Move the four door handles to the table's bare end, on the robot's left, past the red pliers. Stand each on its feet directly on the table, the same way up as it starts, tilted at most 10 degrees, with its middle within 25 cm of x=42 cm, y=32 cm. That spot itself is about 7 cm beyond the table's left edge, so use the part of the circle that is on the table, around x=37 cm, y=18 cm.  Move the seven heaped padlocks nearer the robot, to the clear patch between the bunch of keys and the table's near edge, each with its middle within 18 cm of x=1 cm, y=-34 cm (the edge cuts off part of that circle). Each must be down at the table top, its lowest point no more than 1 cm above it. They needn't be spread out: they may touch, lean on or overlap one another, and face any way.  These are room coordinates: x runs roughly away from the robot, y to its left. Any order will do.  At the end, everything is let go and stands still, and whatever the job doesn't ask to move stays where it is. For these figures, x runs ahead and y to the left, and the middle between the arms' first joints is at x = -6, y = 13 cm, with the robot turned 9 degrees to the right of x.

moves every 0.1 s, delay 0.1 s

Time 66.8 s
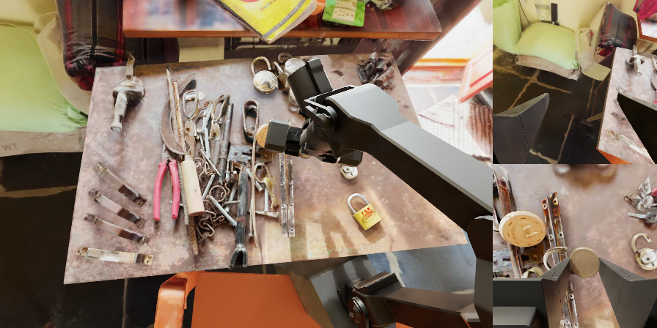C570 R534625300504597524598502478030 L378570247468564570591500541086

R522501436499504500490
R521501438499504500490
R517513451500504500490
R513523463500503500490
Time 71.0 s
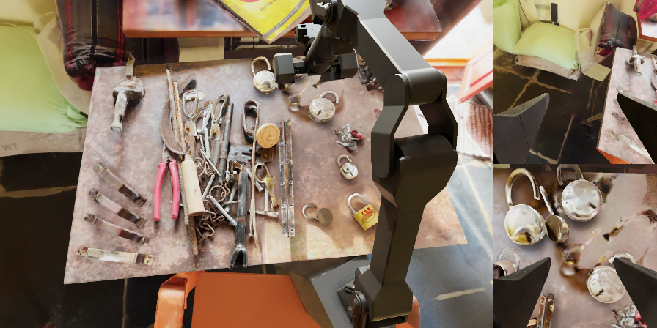C570 R537626355496597524599501511079 L378570247468564570591500541086

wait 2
R511501490496503500500
R523500480494507499500
R529501475492509499500
R528501475493509499500
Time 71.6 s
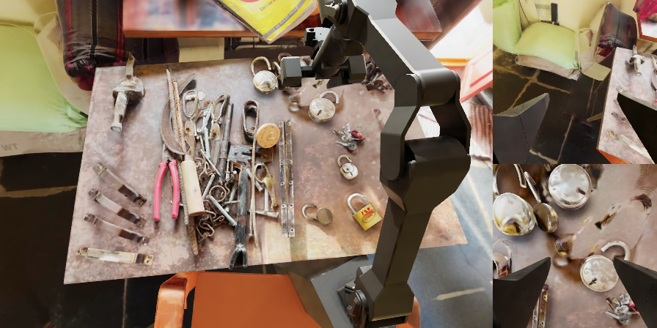C570 R544627348498598518600501504079 L378570247468564570591500541086

R521501480494506500500
R516501485496504500500
R507501493498502500500
R502500497
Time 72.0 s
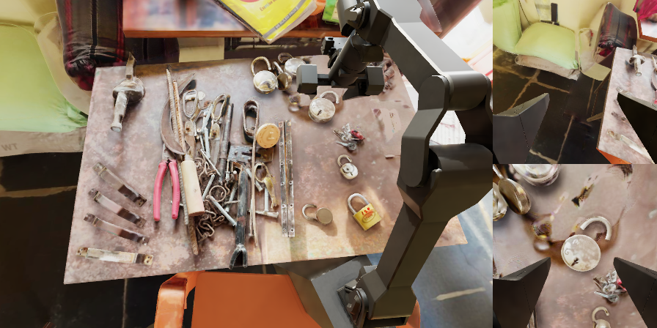C570 R550627342499599512600501498079 L378570247468564570591500541086

hold
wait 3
R500512500
R500523500
R500526499
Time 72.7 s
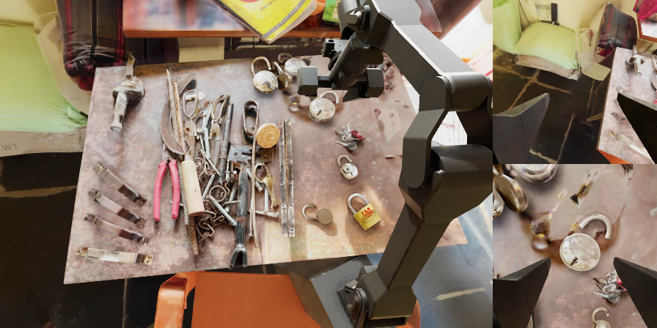C570 R550631342499599512600501498079 L378570247468564570591500541086

R500523500
R500518500
R500514500
R500507499499500500460
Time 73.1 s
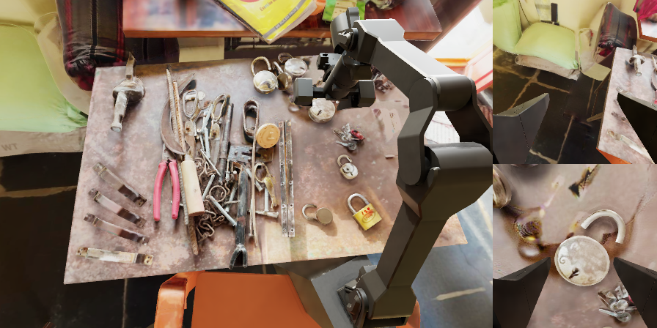C570 R550638342499599512600501498072 L378570247468564570591500541086

R500502500500500500460
R501500500500501500460
R501500500500501500460
R500500501500500500460
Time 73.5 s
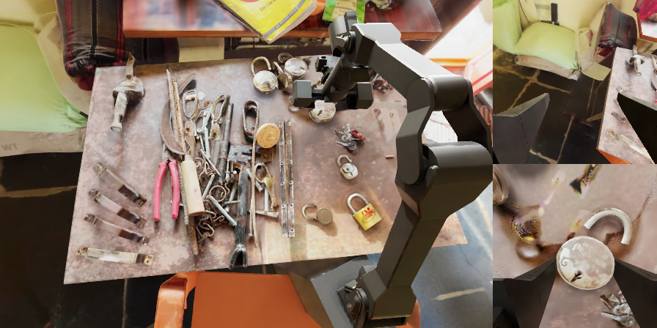C570 R550639342499599512600502497060 L378570247468564570591500541086

R500500500500500500460
R500486500
R500473499
R501467501
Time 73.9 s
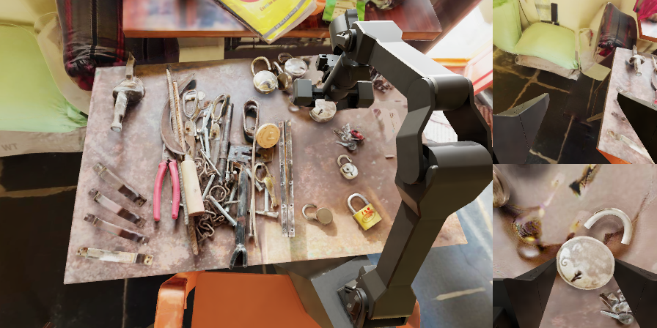C570 R550633342499599512600501497060 L378570247468564570591500541086

R499469499
R500482501
R500493500
hold
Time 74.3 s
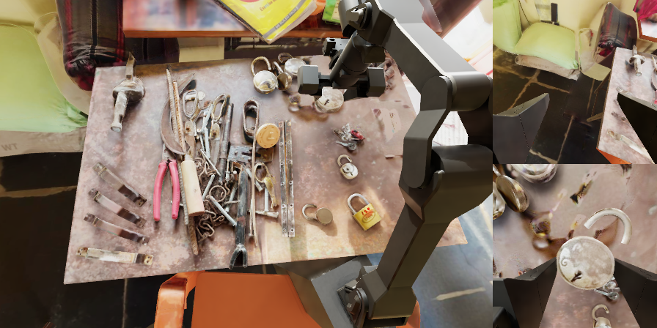C570 R550627342499599512600501497060 L378570247468564570591500541086

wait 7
R508499488
R518499475500502500490
R529499460499503500490
R534499452500504500490
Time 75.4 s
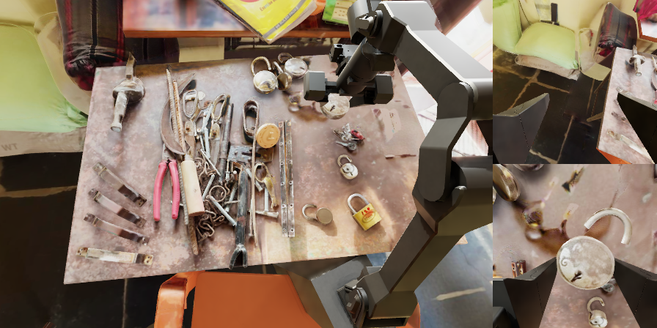C570 R556626333499599512600501494060 L378570247468564570591500541086

R537498447500504500490
R538499446500504499490
R538499446499503500490
R538499447499503500490
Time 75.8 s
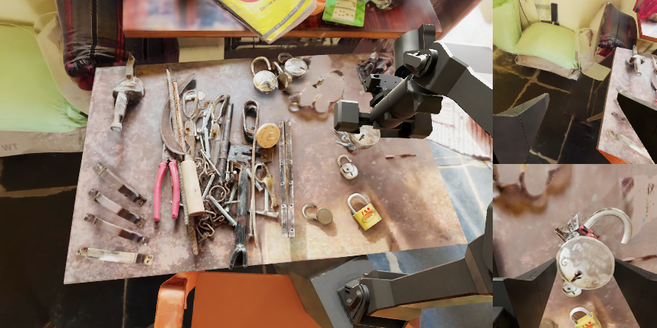C570 R571625311501599512599501489060 L378570247468564570591500541086

R537498447500504500490
R537498447500504500490
R536501448500504500490
R535503450500503500490
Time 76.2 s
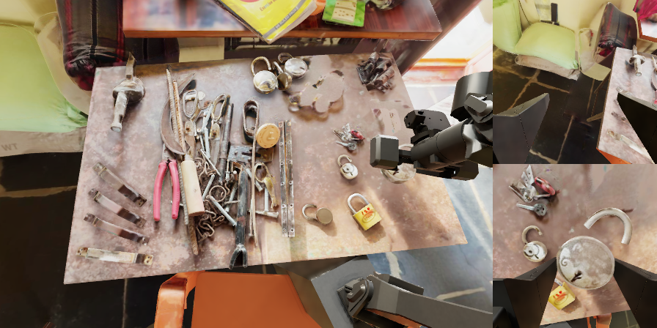C570 R586624290501599512599501484060 L378570247468564570591500541086

R525515462
R518524474500502500490
R508527487
R504523495
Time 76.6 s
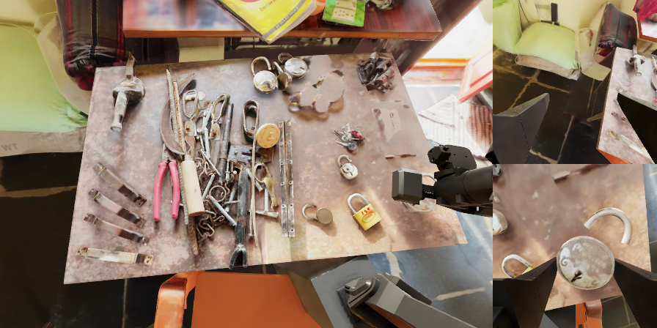C570 R594631279501599512598501480060 L378570247468564570591500541086

R500518499
R500514499
R500507500
R499503500
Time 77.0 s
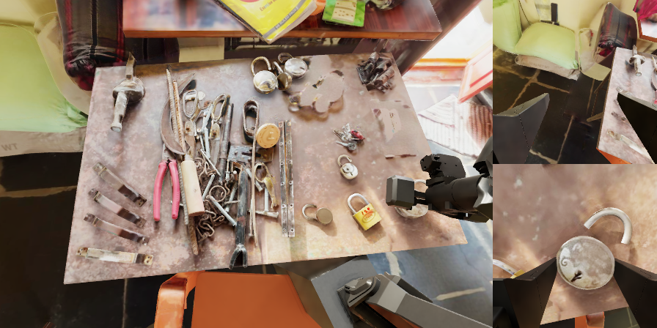C570 R594637278501599512598501481060 L378570247468564570591500541086

hold
hold
R500500500500500500519
R500500500500500500518
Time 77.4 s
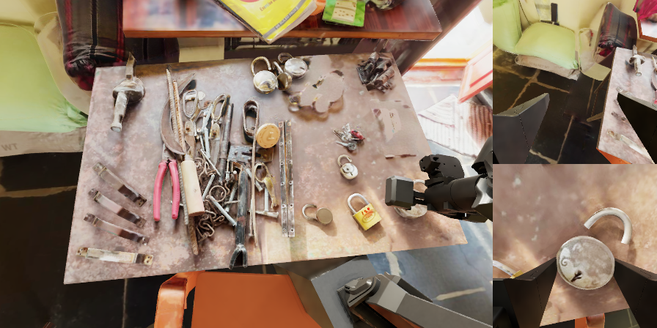C570 R594637278501599512598501481060 L378570247468564570591500541086

R500501499499500501518
hold
hold
hold
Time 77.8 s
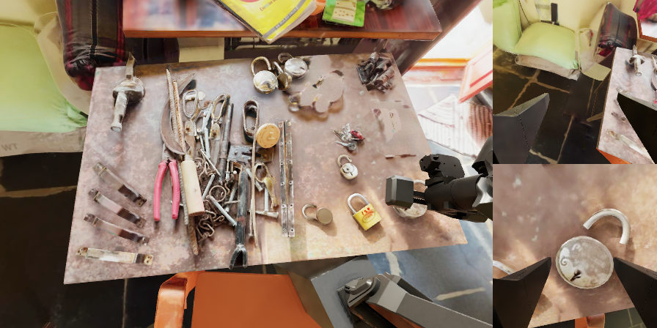C570 R594637279501599512598501481077 L378570247468564570591500541086

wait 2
R500484500
R499467501
R486462518503496499460
R471469535505492500460
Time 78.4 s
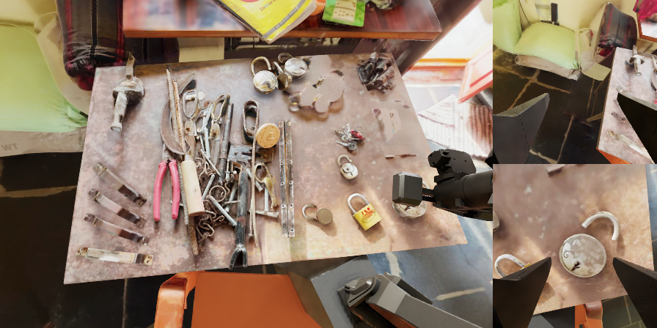C570 R593627281501599512599501483064 L378570247468564570591500541086

R461483548507489500460
R459493553508488500478
R456499555508488500500
R457498555508488501500
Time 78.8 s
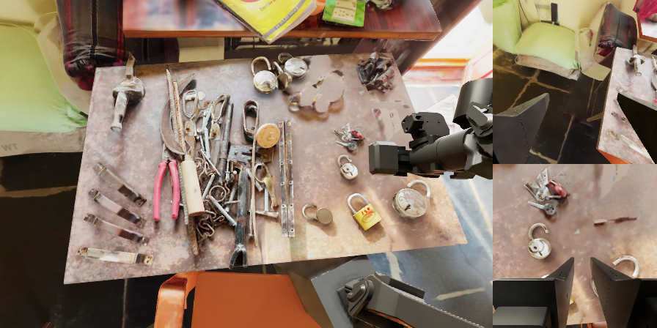C570 R575623304498597524600502501021 L378570247468564570591500541086

R457498555508488501500
R457498555508488500500
R456499555508488500500
R456499555508488500500
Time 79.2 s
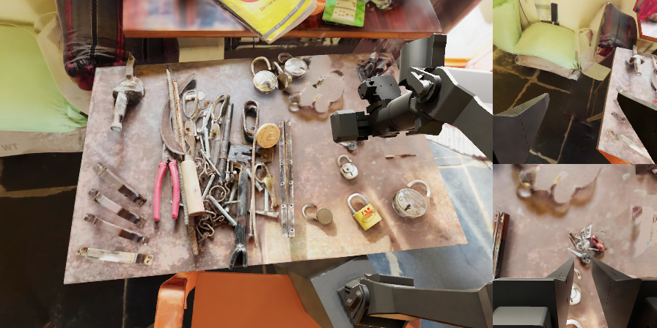C570 R559623323493594532599502517020 L378570247468564570591500541086

R457498555508488500500
R457498554508488500500
R456498554508488501500
R457499554508488501500
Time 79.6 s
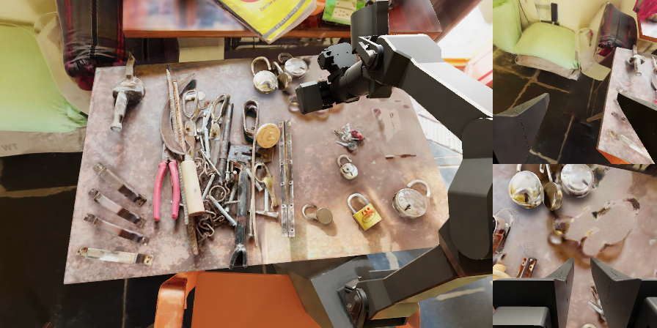C570 R542623345487591540595500532020 L378570247468564570591500541086

R458498553508489500500
R459498550507489500500
R466498542506490500500
R472498535505492500500
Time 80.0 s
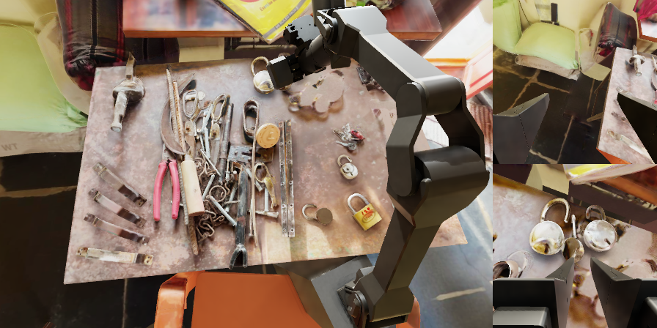C570 R527623365480586546589496546020 L378570247468564570591500541086

R481499525504495500500
R486499518503496500500
R494499509
R498500503
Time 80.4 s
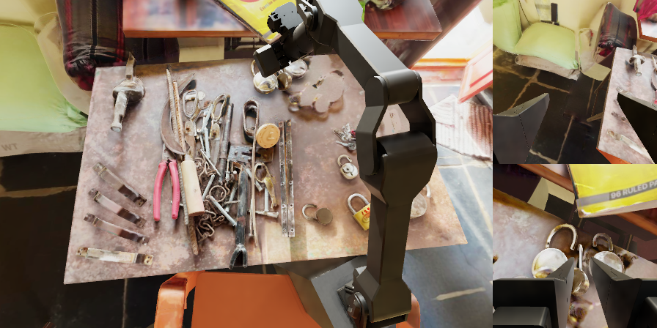C570 R521624373477585548586494551020 L378570247468564570591500541086

hold
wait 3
R500510502
R500522504500501500500
R502526504
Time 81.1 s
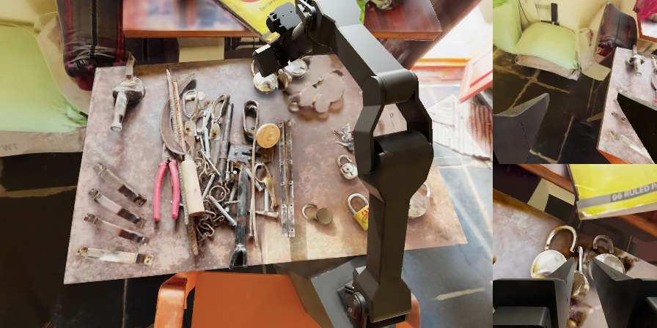C570 R521627374477584548586494551020 L378570247468564570591500541086

R501524502
R502516501
R501514501
R501509500499500500480
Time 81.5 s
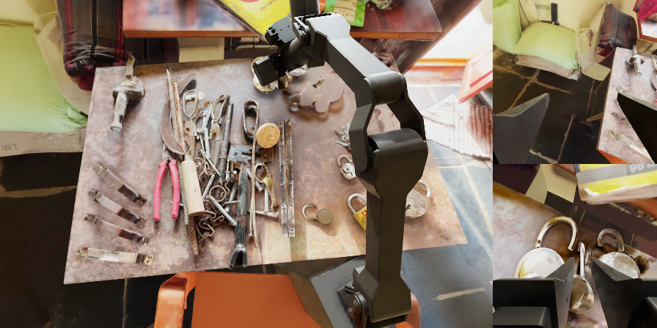C570 R521635374477585548586494551020 L378570247468564570591500541086

R501503500499500500480
R501500500500500500494
hold
hold
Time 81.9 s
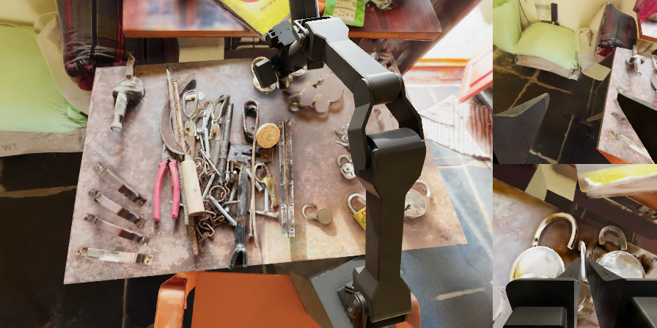C570 R522636374477585548586495551004 L378570247468564570591500541086

hold
R500486500
R500472500
R500466500
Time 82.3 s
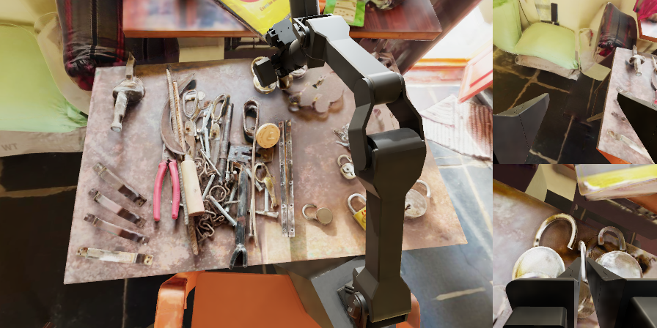C570 R522632374477585547586495551004 L378570247468564570591500541086

R500469500
R500483500
R500494500
hold
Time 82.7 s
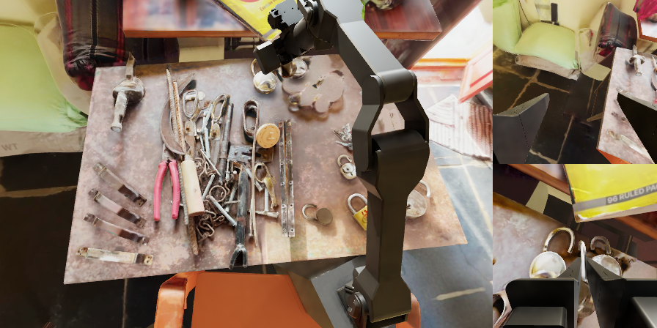C570 R522624374477585548586495551004 L378570247468564570591500541086

hold
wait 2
R509499487
R519500474500501500497
R529500459500502500497
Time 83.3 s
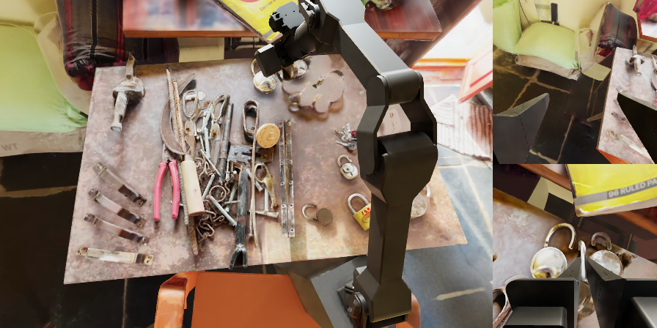C570 R526624367478585548587495550004 L378570247468564570591500541086

R536500450
R537500445500502500497
R539500445499503500497
R539499445
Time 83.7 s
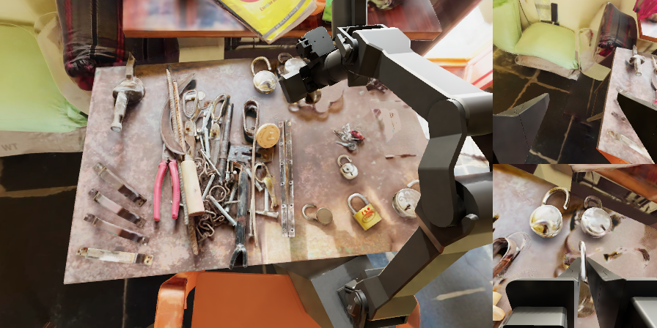C570 R540623348479585548588495547004 L378570247468564570591500541086

R538500445500502500497
R539500445500503500497
R538500445
R539499445500502500497
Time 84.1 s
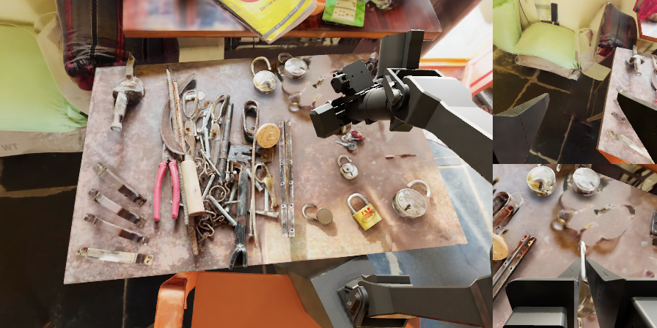C570 R555622326481585549590495544004 L378570247468564570591500541086

R539501445500502499497
R538502446500503500497
R536502448
R529514460499502500497
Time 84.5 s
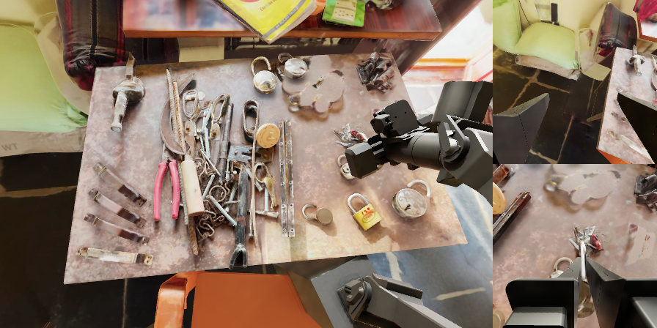C570 R572622303482585550591495541004 L378570247468564570591500541086

R522524472
R511527486
R506524495
R501519500
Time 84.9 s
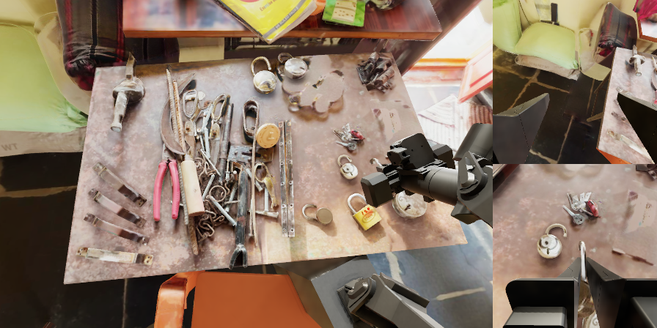C570 R576632297483585550591495540004 L378570247468564570591500541086

R500515500
R500507500
R499503500
hold
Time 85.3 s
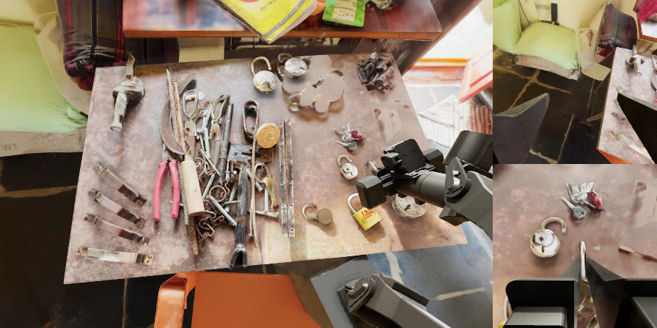C570 R576634297483585550591495540004 L378570247468564570591500541086

hold
R500500500500500500518
R500501500500500500518
R500500500500500500516
hold
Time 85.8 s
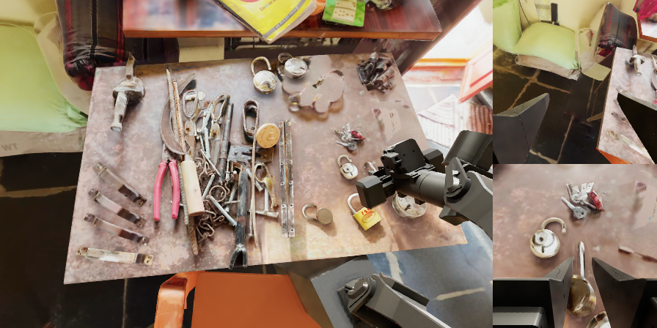C570 R576634298483585550591495540023 L378570247468564570591500541086

hold
hold
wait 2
R499486499
R498471499
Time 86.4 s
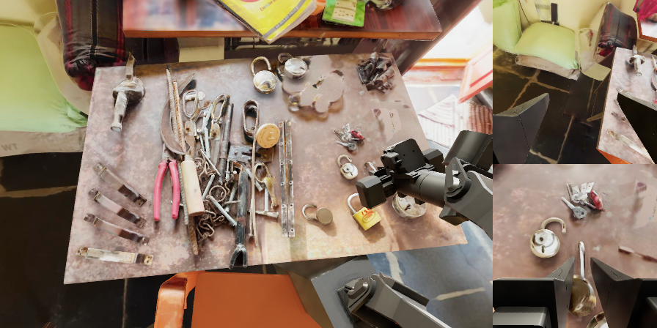C570 R576631297483585550591495540020 L378570247468564570591500541086

R485465512500500500540
R472468525499501500540
R462482537499502501540
R459495543499502501524
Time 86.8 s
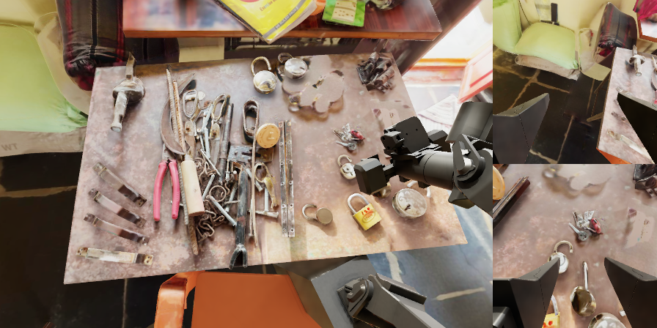C570 R567621306483585549592496539068 L378570247468564570591500541086

R456503546498502501511
R456502546
R456502546498501501500
R457502546498502501500
